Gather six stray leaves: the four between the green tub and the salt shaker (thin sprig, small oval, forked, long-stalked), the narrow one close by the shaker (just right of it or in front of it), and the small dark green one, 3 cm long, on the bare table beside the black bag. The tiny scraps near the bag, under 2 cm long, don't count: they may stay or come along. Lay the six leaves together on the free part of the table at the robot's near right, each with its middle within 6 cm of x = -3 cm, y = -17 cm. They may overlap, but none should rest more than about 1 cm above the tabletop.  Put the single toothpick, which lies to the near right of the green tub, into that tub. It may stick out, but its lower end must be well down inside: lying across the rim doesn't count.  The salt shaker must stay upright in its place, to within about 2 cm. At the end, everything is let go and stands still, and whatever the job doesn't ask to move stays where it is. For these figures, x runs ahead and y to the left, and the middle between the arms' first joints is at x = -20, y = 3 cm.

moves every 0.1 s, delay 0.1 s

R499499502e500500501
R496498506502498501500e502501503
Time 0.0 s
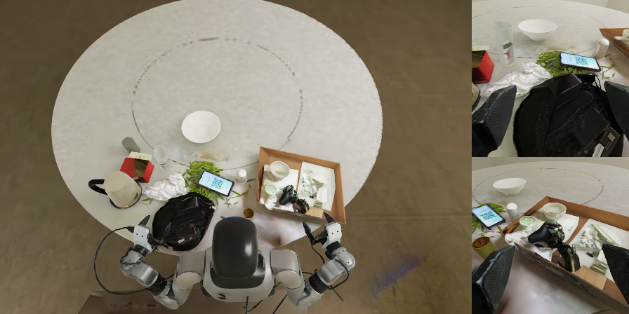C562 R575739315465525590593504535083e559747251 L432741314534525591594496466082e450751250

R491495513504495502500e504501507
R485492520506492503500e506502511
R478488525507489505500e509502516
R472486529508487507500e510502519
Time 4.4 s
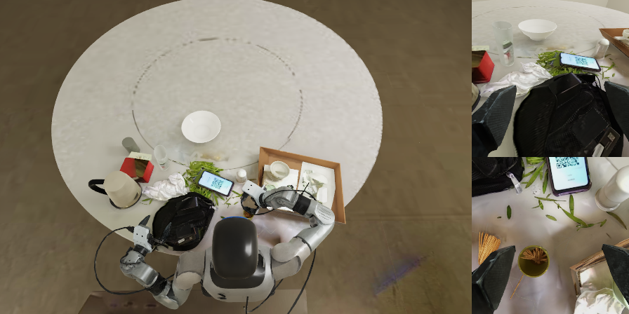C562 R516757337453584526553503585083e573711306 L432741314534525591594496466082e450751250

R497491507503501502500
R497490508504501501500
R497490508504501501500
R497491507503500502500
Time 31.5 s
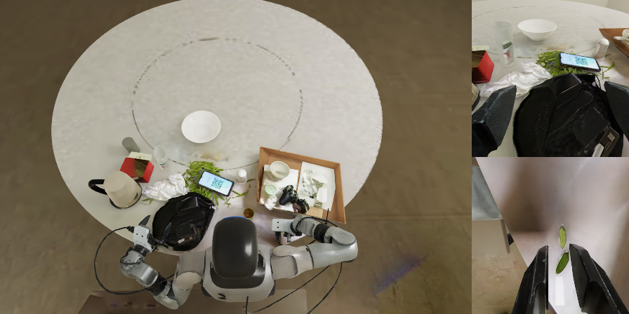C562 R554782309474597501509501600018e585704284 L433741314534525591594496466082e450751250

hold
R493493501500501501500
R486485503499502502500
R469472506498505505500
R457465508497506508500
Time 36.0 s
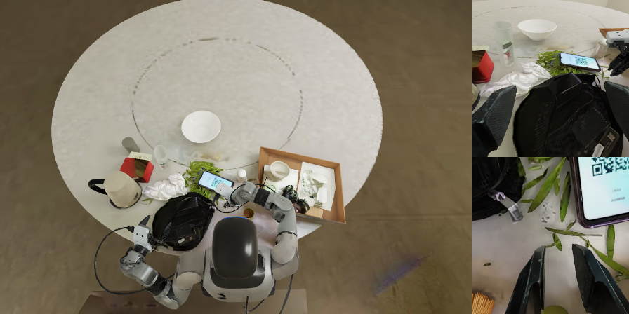C562 R495780342471594518555501584024e544723318 L433741314534525591594496466082e450751250

R501507499
R501508499
R501509499
R501508499
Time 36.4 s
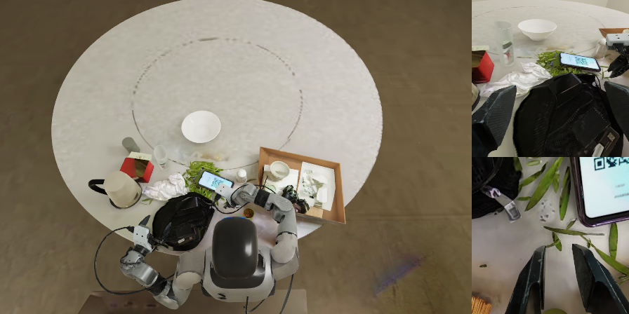C562 R495781342471594518555501584024e544724318 L433741314534525591594496466082e450751250

R501508499
R501508499
R501508499
R501509499
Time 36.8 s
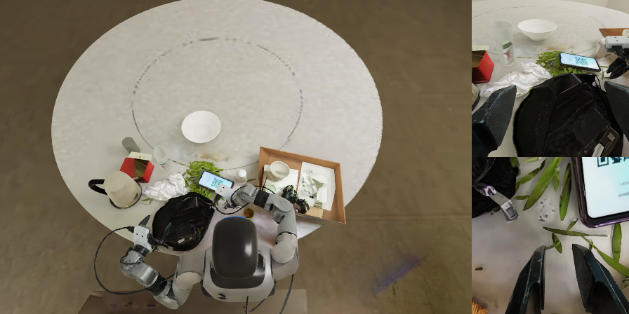C562 R495783342471594519555501584024e543725317 L433741314534525591594496466082e450751250

R500509498
R500509499
R501509499
R500500500
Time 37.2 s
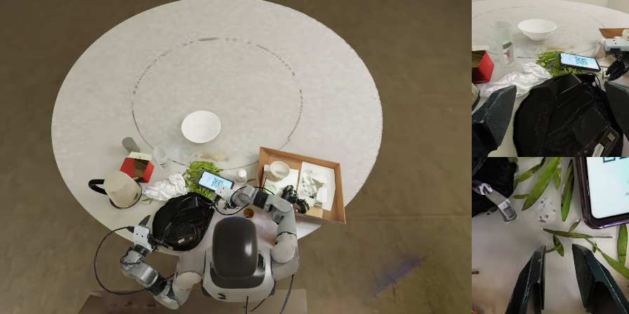C562 R495784342470594519555501583024e543725317 L433741314534525591594496466082e450751250

R500500500500500500500
hold
hold
R499502499
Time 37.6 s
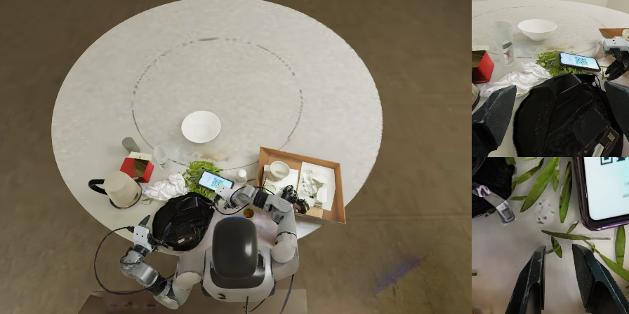C562 R495784343470594519555500584024e543725317 L433741314534525591594496466082e450751250

R499503499
R500503499500500500495
R500503498499500500495
R501503499499500500494
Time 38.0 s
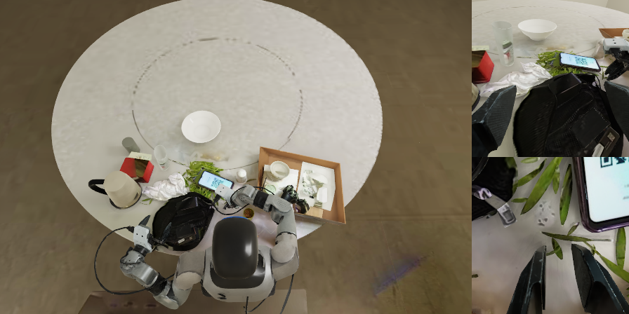C562 R495784343470593519555501583021e543725317 L433741314534525591594496466082e450751250

R501503499499500500494
R501503499500500499494
R502503499500500499494
R502503499500500499495
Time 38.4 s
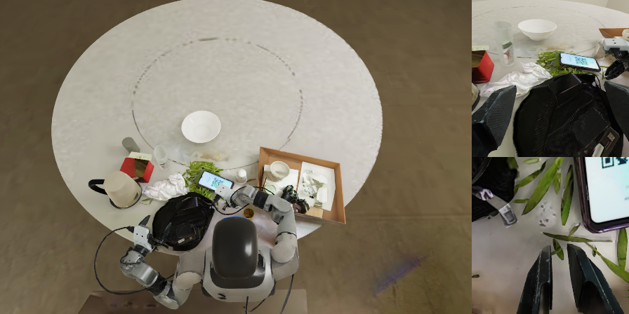C562 R494784343469593519555501583011e543725317 L433741314534525591594496466082e450751250

R501503498500500499495
R501503499500500499495
R501503498499500499495
R501503498499500499495
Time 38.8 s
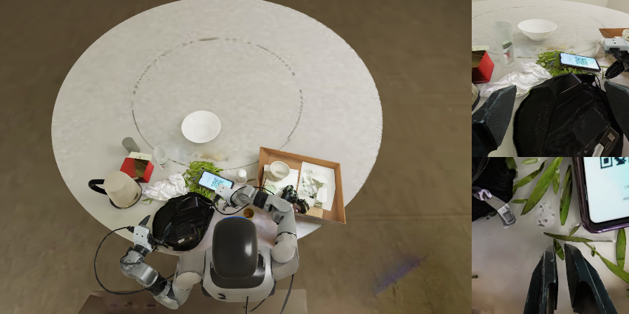C562 R494784343469593519555501583008e543725317 L433741314534525591594496466082e450751250

R501503498499500499495
R503501495499500499507
R505499492
R505498490
R503498490
R501496492
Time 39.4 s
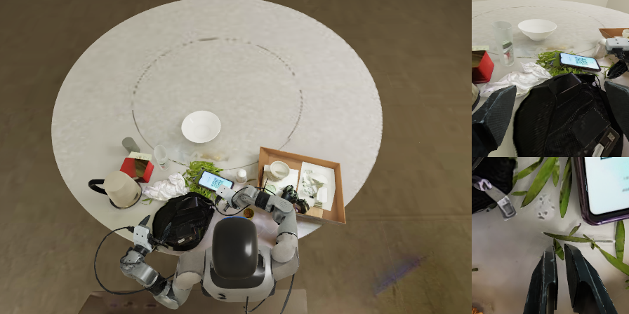C562 R496783341470593520555500583008e545726317 L433741314534525591594496466082e450751250

R501494494
R501489495
R500485496
R499488497
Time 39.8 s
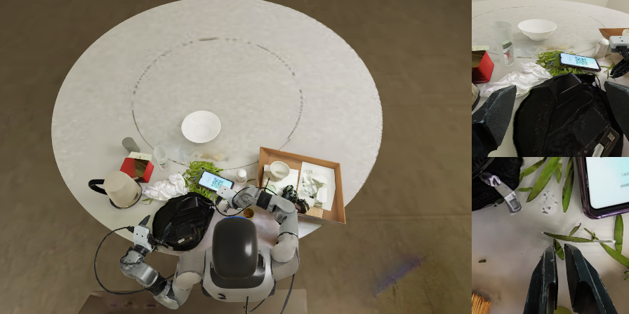C562 R497780340470594520555500583008e546725317 L433741314534525591594496466082e450751250

R499494497
R500499498
hold
hold
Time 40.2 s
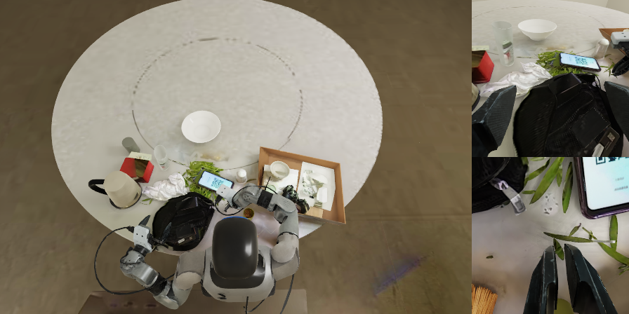C562 R497779340470594519555500583008e547724317 L433741314534525591594496466082e450751250

R500491494499497503500
R500482489499494506500
R503468478498489512500
R504459468497485515500
R515457457497485515500
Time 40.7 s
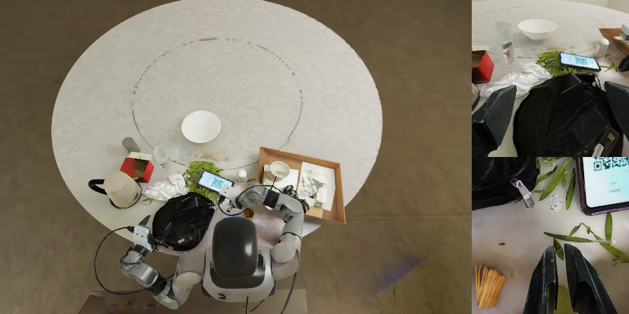C562 R500769336459590516547506588008e556721315 L433741314534525591594496466082e450751250

R521459449496485514500
R532471445496489509500
R538481445496493504500
R545496449495499498500
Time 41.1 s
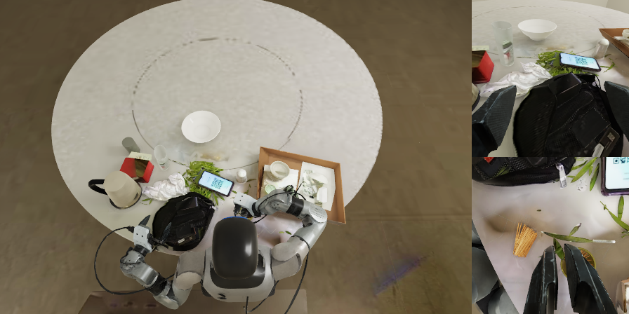C562 R513759320449586508537514592008e573715304 L433741314534525591594496466082e450751250

R547506455496503494500
R549519466497507491500
R551528478500509489500
R546535499504510489500
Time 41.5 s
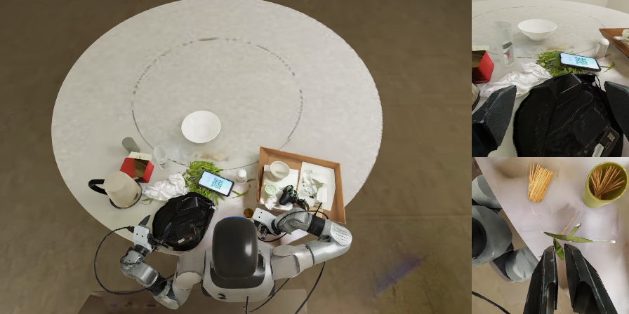C562 R532765305460592506547515587008e584710288 L433741314534525591594496466082e450751250

R541538513506509490500
R530537523506507494500
R527537523505506495500
R518529518504504497500
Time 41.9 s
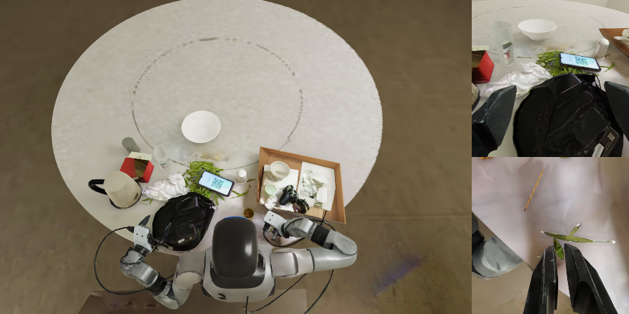C562 R542775311468593515555505584008e586710281 L433741314534525591594496466082e450751250

R516525513502503497500
R510516505
R507509499
R505504496
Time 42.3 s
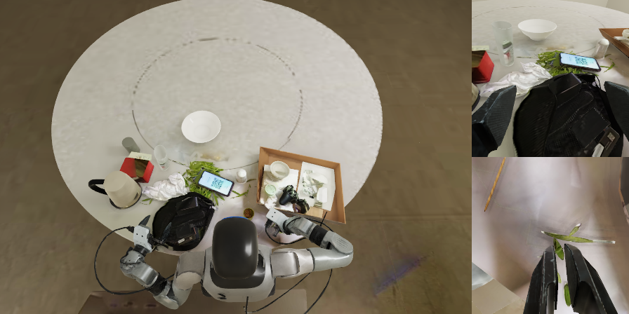C562 R546782316470593520557501582008e585716281 L433741314534525591594496466082e450751250

R503504496
R504504496
R504504496
R504504495498500499514
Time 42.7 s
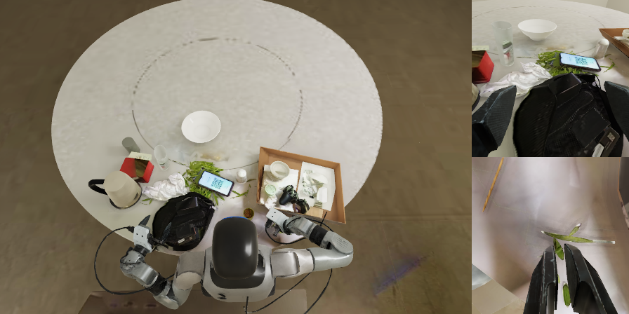C562 R546782316470593520557501582008e585716281 L433741314534525591594496466082e450751250

R504504495498500499511
R504504496499500499506
R504504496
R504504496
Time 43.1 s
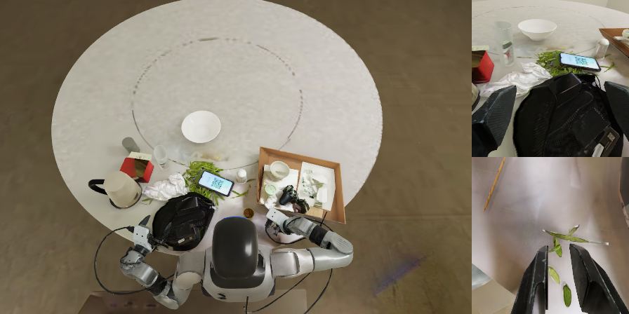C562 R545782316469593520556501583019e585716281 L433741314534525591594496466082e450751250

R505504495
R505504494
R505504494
R504504495
R503504495
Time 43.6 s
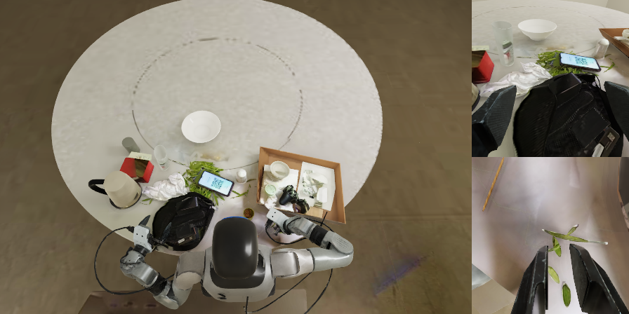C562 R546782316469593520556500583019e585715281 L433741314534525591594496466082e450751250

R504504495
R504504495
R503504495
R504504495
R504504495
R503504495
R504504495
R504504495
R503504495
R504504495
R504504495
R503504495
R504504495
R504504495
R504504495
R504504495
R504504495
R503503496
R502502498
R501501499
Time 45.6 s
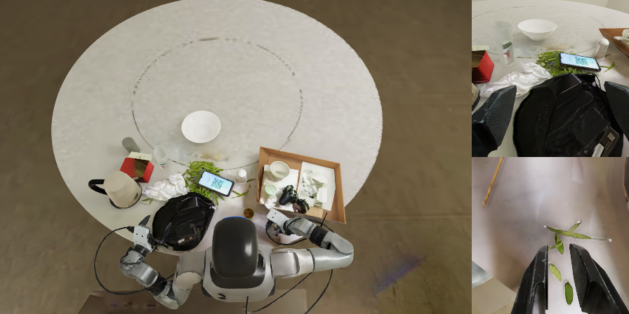C562 R546782315470593519557501582019e586715281 L433741314534525591594496466082e450751250

R501501499
R494494499499498501500
R488486498498496503500
R475473497497492507500
R465464497496489510500
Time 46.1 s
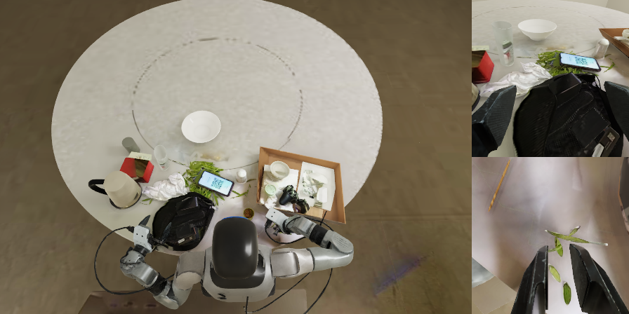C562 R544779316468593518554502584019e585715283 L433741314534525591594496466082e450751250

R455458501495486511506
R451457504494485512506
R450467516493488510500
R455479528493491507500
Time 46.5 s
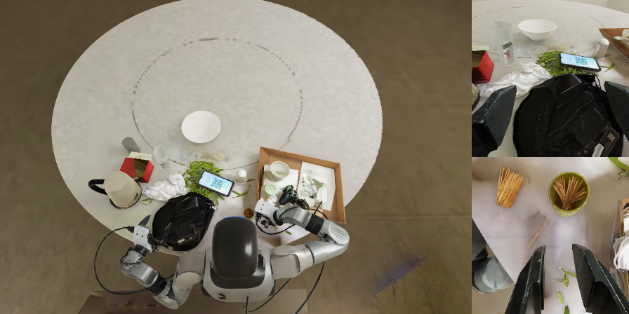C562 R524762321451587509535510593024e579715295 L433741314534525591594496466082e450751250

R462497541493497500500
R471511550495502494500
R478524556498507488500
R483531557499509484500
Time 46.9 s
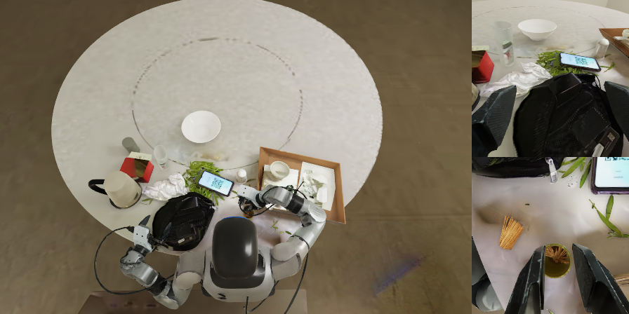C562 R510763336452588502532515593024e564718312 L433741314534525591594496466082e450751250

R487533550501510483500
R492531546503510483500
R497524535503509486500
R498518529504507489500
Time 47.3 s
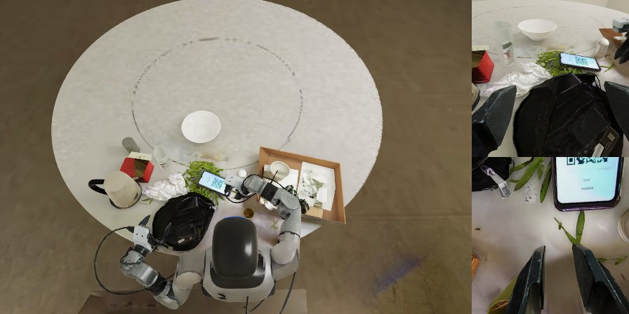C562 R503775350470595506543508590024e546718319 L433741314534525591594496466082e450751250

R500511521504505492500
R499507516504503494500
R500501511503502497500
R500498507
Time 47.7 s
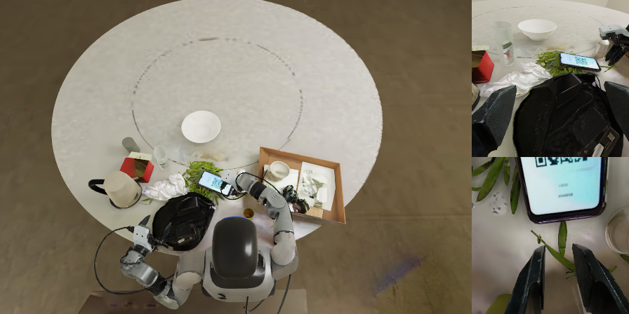C562 R503780355477597509548503588024e537719320 L433741314534525591594496466082e450751250

R499495505
R498495504
R498495503
R498495503
R498495503
R498495503
R498495503
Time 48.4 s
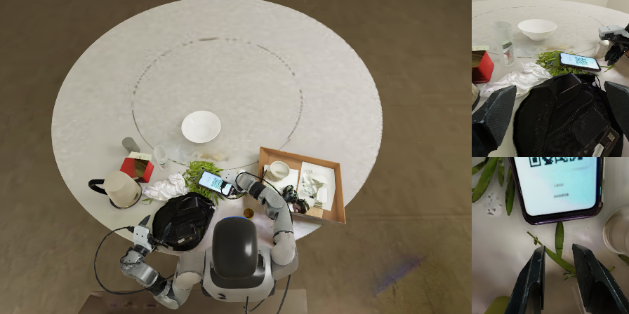C562 R503779355477597510548503587024e536719319 L433741314534525591594496466082e450751250

R498496503
R498496502
R499496502
R498497502
R498497502
R498497502
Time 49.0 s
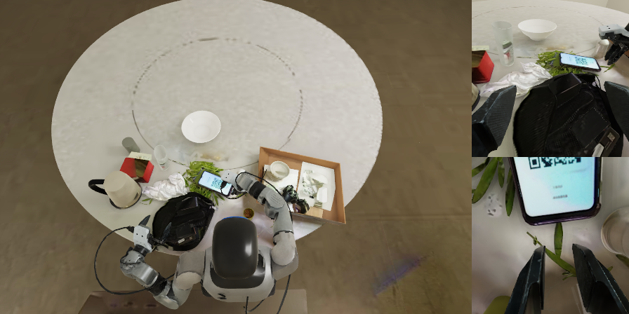C562 R503779355477597510548502587024e536719320 L433741314534525591594496466082e450751250

R498497502
R498497502
R499498501
R499498501
R499498501
R499498501
R499498501
R499498501
R499498501
hold
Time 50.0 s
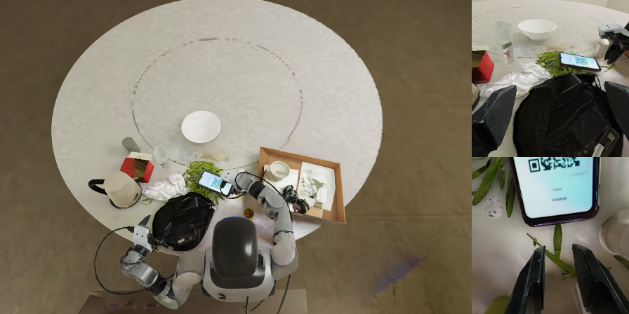C562 R503779356477597511548502588024e536718320 L433741314534525591594496466082e450751250

hold
R500501500
R501503500
R502505500
R502506500
R503507500500499500500
R503507501
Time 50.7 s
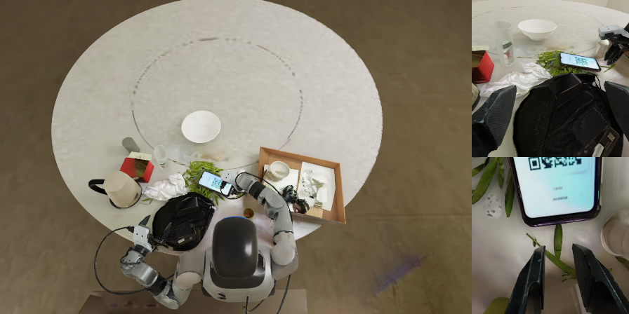C562 R503780356477597511548501588024e536719319 L433741314534525591594496466082e450751250

R502507500
R502507500
R500507499
R500507499
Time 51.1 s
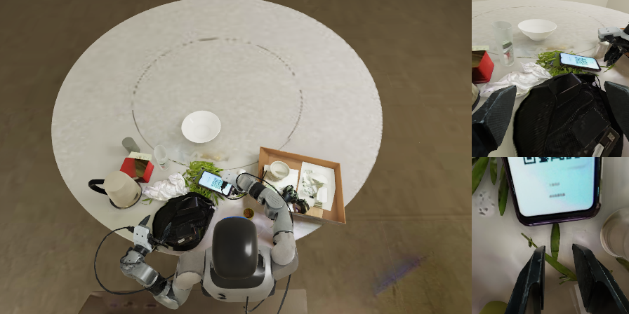C562 R504781356477597511547501588024e536720319 L433741314534525591594496466082e450751250

R501507499
R501507499
R501507499
R501508499
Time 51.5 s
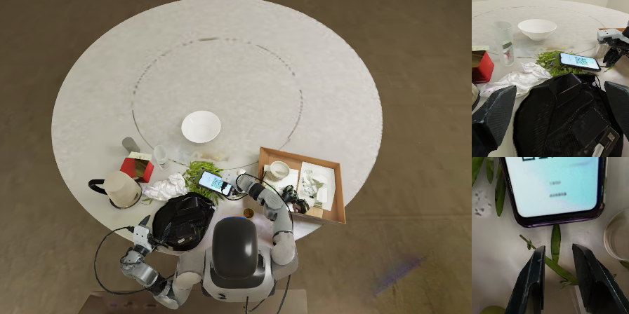C562 R504783356477597511547501588024e535721319 L433741314534525591594496466082e450751250

R501508499
R500508499
R500500500
R500500500500500500500
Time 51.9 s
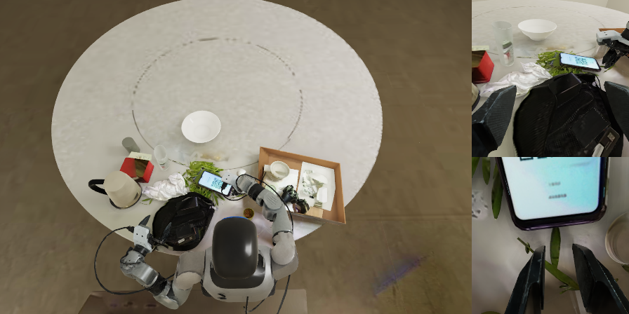C562 R503784357476596512547501588024e535721319 L433741314534525591594496466082e450751250

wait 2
R500502499
R500503499
R500503499500500500495
R500503499500500500495
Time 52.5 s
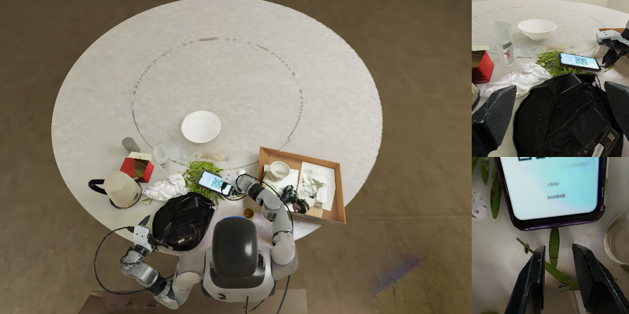C562 R504784357477596512547500588023e535721319 L433741314534525591594496466082e450751250

R500503498499500500494
R500503498499500500494
R500503498499500500494
R500503497499500500494
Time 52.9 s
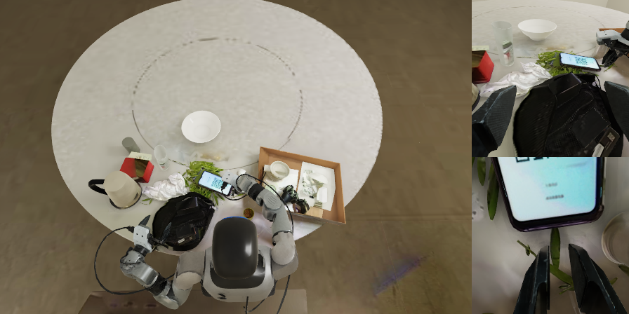C562 R504784357477596513547500588015e535721319 L433741314534525591594496466082e450751250

R500503497499500500495
R500503497499500500495
R500503497499500500495
R500503497498500500495
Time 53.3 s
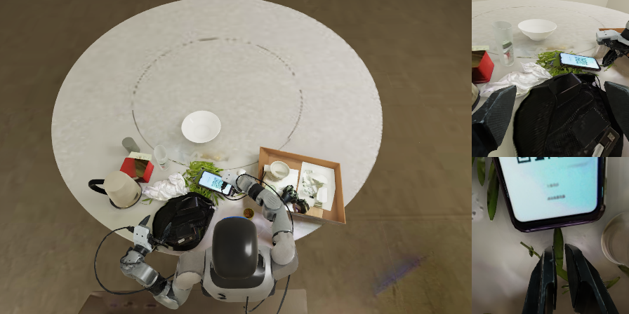C562 R504784357477596513547499588009e535721319 L433741314534525591594496466082e450751250

R500503496498500500495
R500503497499500500495
R504501494499499500507
R508499492
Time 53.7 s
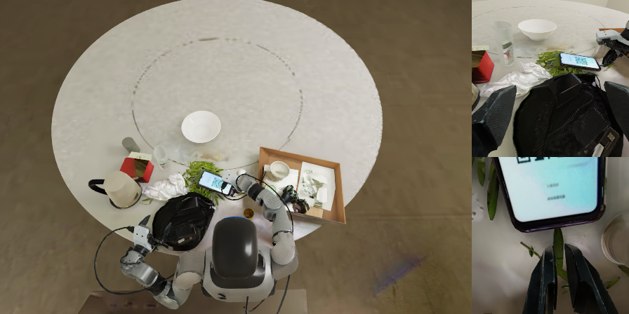C562 R504784357477596513547499588009e535721319 L433741314534525591594496466082e450751250

R508499491
R505498492
R500495494
R499492495
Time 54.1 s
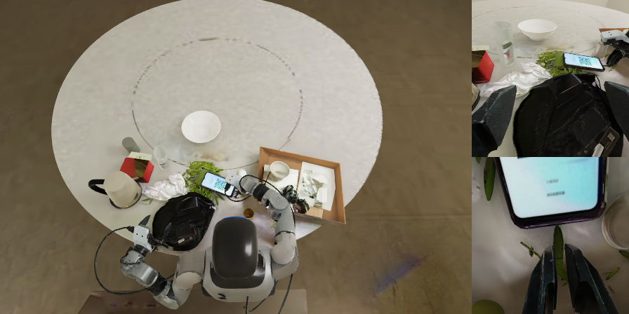C562 R508784355478597512547499588009e540721319 L433741314534525591594496466082e450751250

R498487497
R498483498
R496487499
R497494498
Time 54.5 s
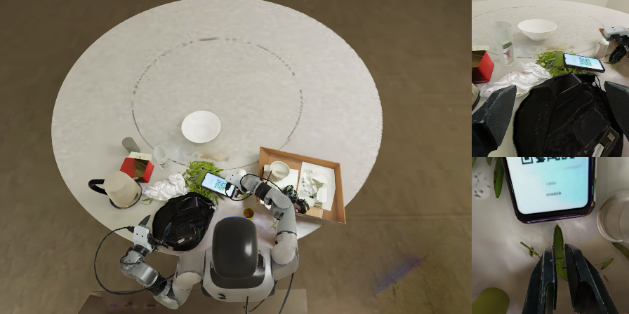C562 R508780355478597512547500588009e542719319 L433741314534525591594496466082e450751250

R497497499
R496497499
R497498500
R497498500
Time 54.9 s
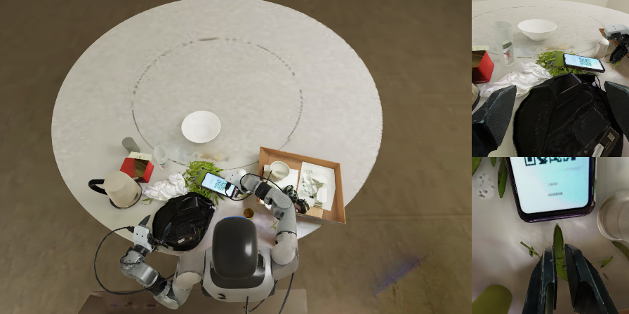C562 R508779354478597512547500588009e542719319 L433741314534525591594496466082e450751250

R497498500
R497498500
R497498500
R497498500
R497498500
R498498500
R498499500
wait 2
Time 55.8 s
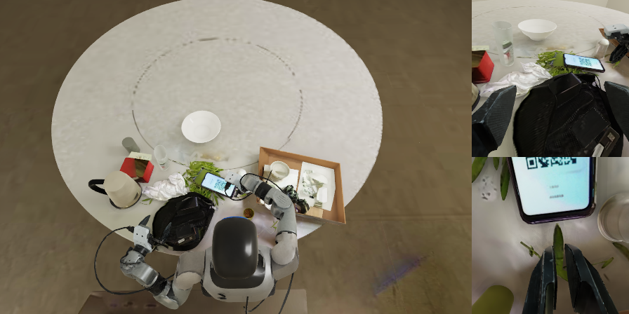C562 R507779354477597512547501588009e543719319 L433741314534525591594496466082e450751250

hold
R495491495499497503500
R490482489499493507500
R488466476498487512500
R486455466497482516500
R495448453497481516500
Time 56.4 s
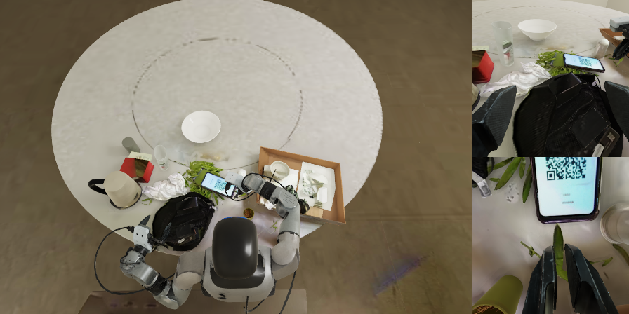C562 R506769349465593507536506593009e551715318 L433741314534525591594496466082e450751250

R504447446497482516500
R520455441497488511500
R530465439496492507500
R541484441497499501500
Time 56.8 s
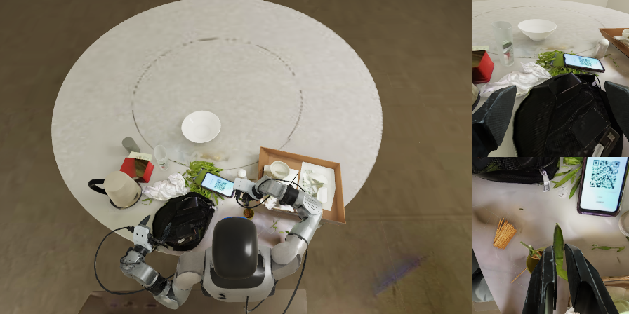C562 R514752332452588499522513597009e568709310 L433741314534525591594496466082e450751250

R547498445498504496500
R546521453499509492500
R543536462500513490500
R536549473501515490500
